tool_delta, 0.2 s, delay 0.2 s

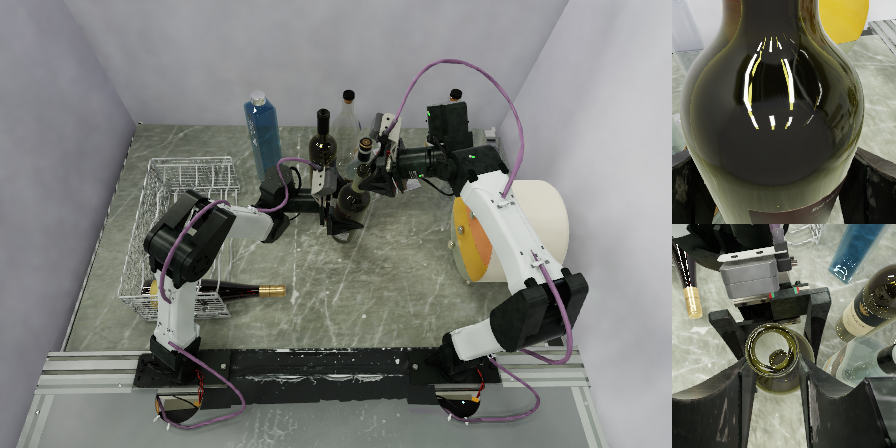R 80 633 498, -90 40 20, 19 -6 98, 28. L 82 764 510, 100 -5 -4, -4 7 -100, 72. Camera 931, 3 85 52, 100 -4 0

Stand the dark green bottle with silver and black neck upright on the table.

R455494519506494510472 L461509505499498494458
